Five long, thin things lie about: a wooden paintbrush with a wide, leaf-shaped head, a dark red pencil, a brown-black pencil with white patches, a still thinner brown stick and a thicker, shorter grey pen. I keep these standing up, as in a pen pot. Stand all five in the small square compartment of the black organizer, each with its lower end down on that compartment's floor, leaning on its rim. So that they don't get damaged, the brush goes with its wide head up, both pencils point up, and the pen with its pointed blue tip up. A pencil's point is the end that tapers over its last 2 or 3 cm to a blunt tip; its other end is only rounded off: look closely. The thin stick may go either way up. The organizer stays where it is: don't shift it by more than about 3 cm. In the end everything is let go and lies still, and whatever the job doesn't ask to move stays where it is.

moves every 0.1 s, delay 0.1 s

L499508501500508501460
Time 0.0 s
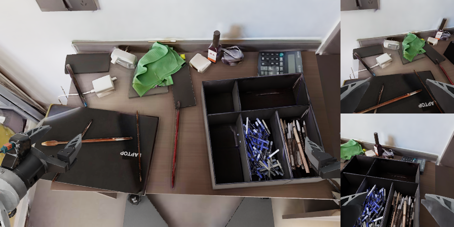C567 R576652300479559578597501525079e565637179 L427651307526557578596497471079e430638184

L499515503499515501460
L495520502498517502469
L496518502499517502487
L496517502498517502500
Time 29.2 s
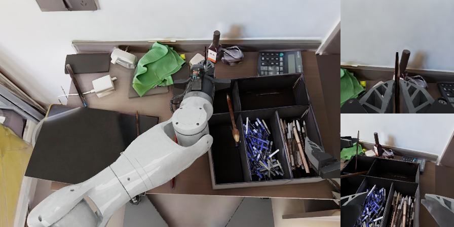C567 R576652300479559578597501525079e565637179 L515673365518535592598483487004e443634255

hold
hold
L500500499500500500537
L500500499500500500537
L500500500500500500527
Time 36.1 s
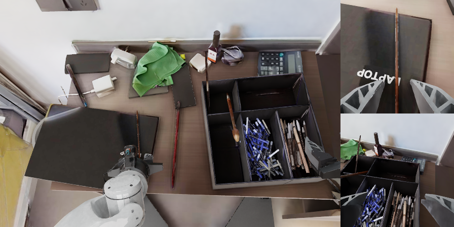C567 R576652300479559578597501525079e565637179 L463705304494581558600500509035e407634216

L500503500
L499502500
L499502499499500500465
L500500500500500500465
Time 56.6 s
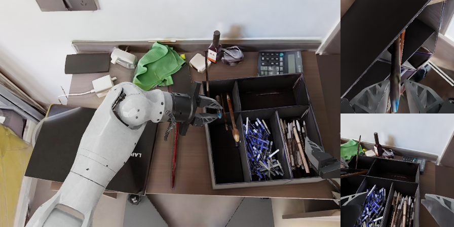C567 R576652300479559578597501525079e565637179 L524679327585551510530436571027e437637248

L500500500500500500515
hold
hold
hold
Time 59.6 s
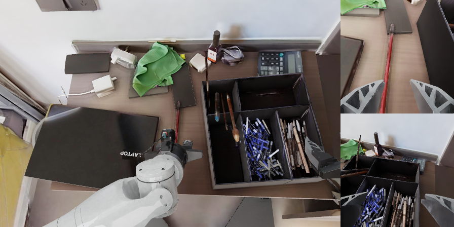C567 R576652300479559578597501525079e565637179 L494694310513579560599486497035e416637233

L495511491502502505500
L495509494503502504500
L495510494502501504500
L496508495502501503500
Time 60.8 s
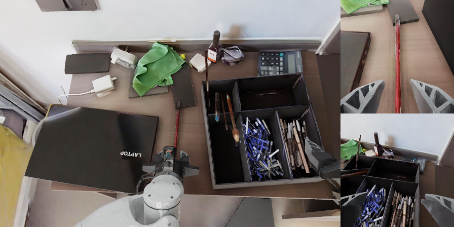C567 R576652300479559578597501525079e565637179 L490702306506575566600500491035e416637229

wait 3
L500509499
L500517500
L500518499
L500513499
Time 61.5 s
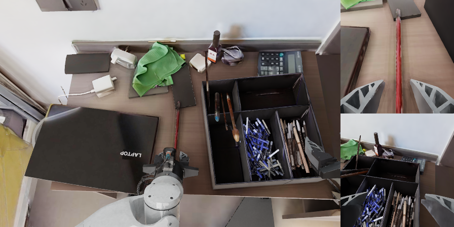C567 R576652300479559578597501525079e565637179 L489706306506575566600500492035e416638229

L501507499501500500466
L501502499501500500466
L501500499500500500479
L501500500500500500494
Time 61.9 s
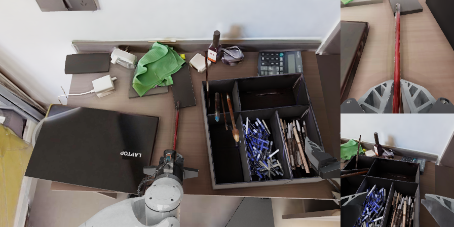C567 R576652300479559578597501525079e565637179 L489708305506574567600500492007e417638229

L501500500500500500494
L501500500500500500494
L501495500
L501490500
L502481500
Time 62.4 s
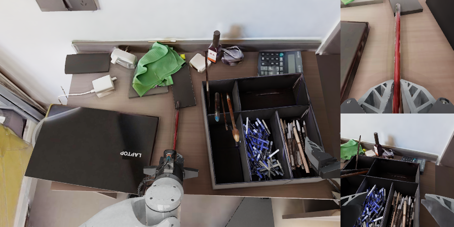C567 R576652300479559578597501525079e565637179 L489708305505574567600500492007e417638229

L501475501
L501483502
L501492502e501501496
L500498501e502502496
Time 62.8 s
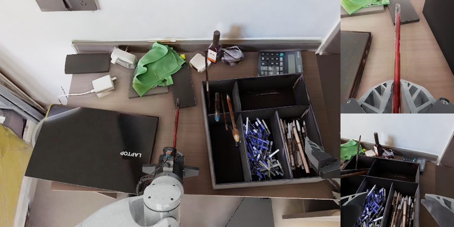C567 R576652300479559578597501525079e565637179 L489701305505574567600500492007e416637229

L502499500
L501499500
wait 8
L505486497494498495494
L510473494489496489494
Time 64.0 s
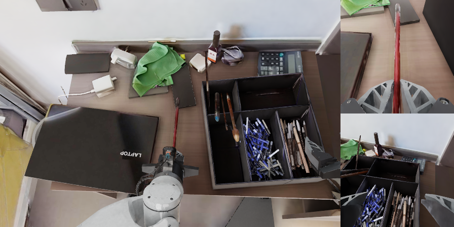C567 R576652300479559578597501525079e565637179 L489701304506576565600499492007e416638228

L511466499490494486494
L508470498490494487494
L508473498489494487494
L509474498489494487494e508505495
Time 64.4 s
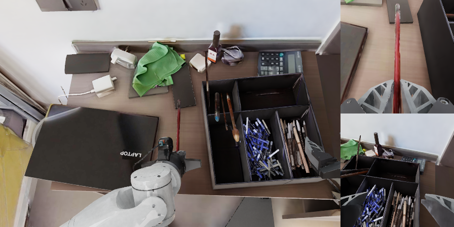C567 R576652300479559578597501525079e565637179 L493690302516584551598481502007e416638227

L507475499489494487494e509505496
L507476497489494486494
L506476499489494487494
L506477498489494487494
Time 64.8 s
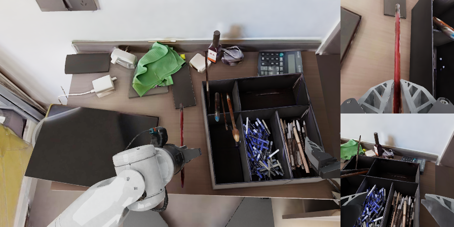C567 R576652300479559578597501525079e565637179 L497680299529588537592464514007e418639227

L506476500490494487494
L506476500489494487494e493493513
L507476499489494487494e488490517
L504476501490494488494
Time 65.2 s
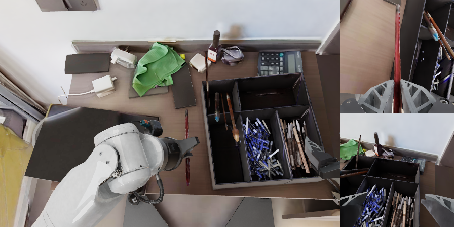C567 R576652300479559578597501525079e565637179 L501671297543587523582451529007e418638230

L506476499489494488494
L506476499488493488494e491492511
L507474498488494487494e486489512
L505474499489494488494
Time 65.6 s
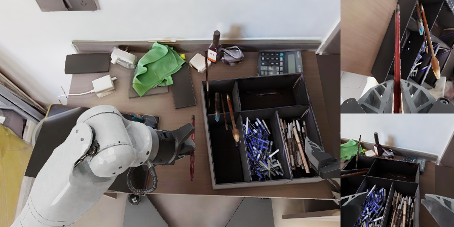C567 R576652300479559578597501525079e565637179 L504661295557581512570444545007e416636234

L510472504490494489494
L514470508491495491494e499492521
L515481521496498495494e499487530
L511496533
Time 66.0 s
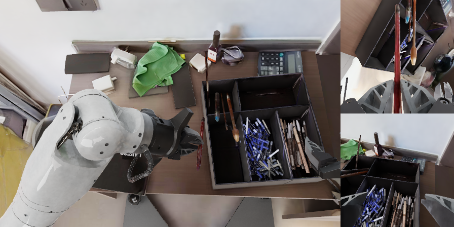C567 R576652300479559578597501525079e565637179 L509650297568573505558442558007e415633240

L513501534
L513503534e509487530
L512506535e507485529
L509509535
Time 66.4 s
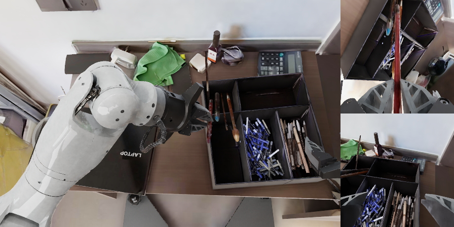C567 R576652300479559578597501525079e565637179 L515650310568573506557442557007e420630251

L507519525
L504530516
L503536511
L502533506e502500501
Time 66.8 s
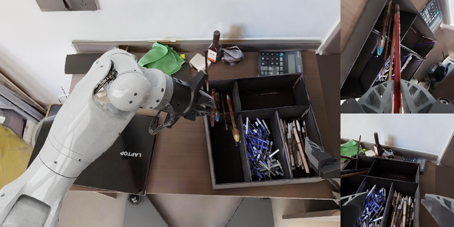C567 R576652300479559578597501525079e565637179 L517658320568573506558441557007e424628256

L501527503e499499500
L499522502
L499517502
L500513501
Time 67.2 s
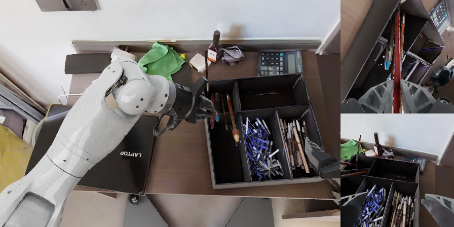C567 R576652300479559578597501525079e565637179 L518668321568573506558442557007e424628256

L501512500
L501510500
L500509500
L500507500
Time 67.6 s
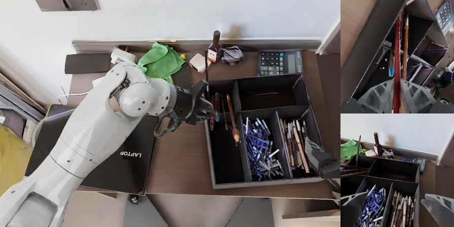C567 R576652300479559578597501525079e565637179 L518672322568573506558442557007e425629256

L501507500
L501507500
L500507500
L500506500
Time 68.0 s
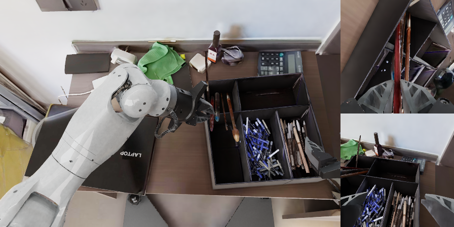C567 R576652300479559578597501525079e565637179 L518674322568573506558442557007e426629256

L501503499
L501502499
hold
hold
L500501499499500500540
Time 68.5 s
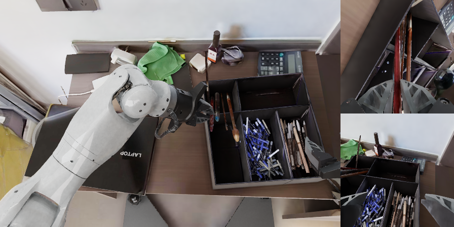C567 R576652300479559578597501525079e565637179 L518675322568573506558442557007e426629256

L500501499499500500540
L500501500500500500540
L501500500500500500523
L500500500500500500510
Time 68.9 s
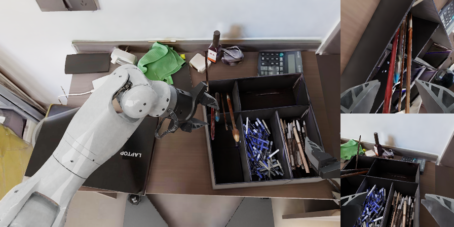C567 R576652300479559578597501525079e565637179 L518675322568573505558442557051e426629256

hold
hold
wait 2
L491488499
L482476498
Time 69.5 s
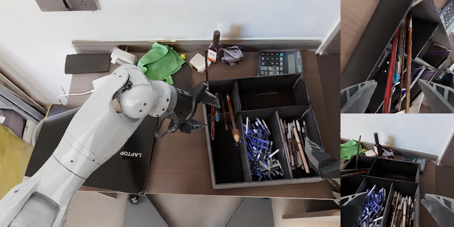C567 R576652300479559578597501525079e565637179 L517675322568573505558442557057e425629256

L477466507
L477462514
L486474512
L496490506
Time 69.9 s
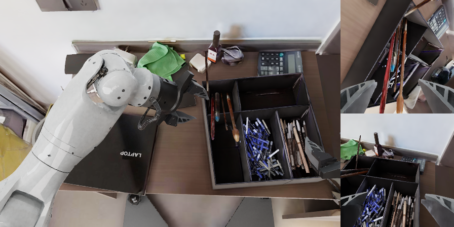C567 R576652300479559578597501525079e565637179 L509663324568573505558442558057e420626257

hold
hold
hold
hold
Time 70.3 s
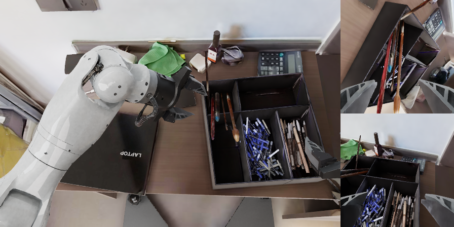C567 R576652300479559578597501525079e565637179 L509662325568573506558442557057e420625257

hold
hold
hold
hold
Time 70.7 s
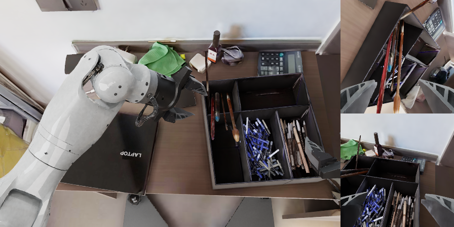C567 R576652300479559578597501525079e565637179 L509662325568573505558442557057e420625257

hold
hold
hold
hold
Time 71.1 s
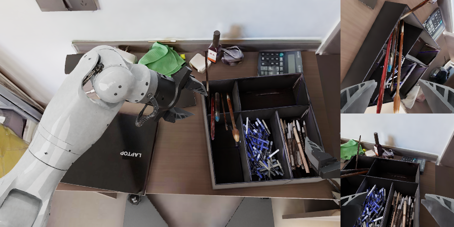C567 R576652300479559578597501525079e565637179 L509662325568573505558442557057e420625257

done
